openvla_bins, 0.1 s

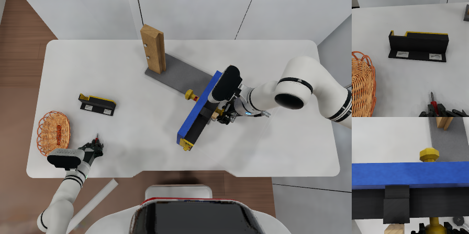R 154 -13 714, -19 13 97, 51 -83 22, 34. L -313 101 857, 2 -49 87, 100 4 0, 9. Camera 872, 1 -25 -97

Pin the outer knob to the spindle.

128 128 128 128 128 128 0 128 129 128 128 127 129 0
